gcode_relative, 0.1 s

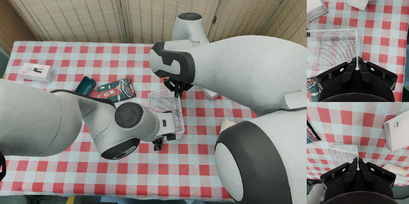R 502 -100 103, -29 1 -96, 10 -99 -4, 3. L 333 -32 73, 7 -26 -96, -99 -14 -4, 6. Camera 145 -18 869, 38 2 -92, 3 -100 -1

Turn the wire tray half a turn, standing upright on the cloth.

T1 G91 G1 X-3.4 Y-4.8 Z0.1 A-0.2 B-0.2 C-4.0 S0.0
T2 G91 G1 X4.0 Y5.4 Z0.1 A0.0 B0.0 C-4.2 S0.3
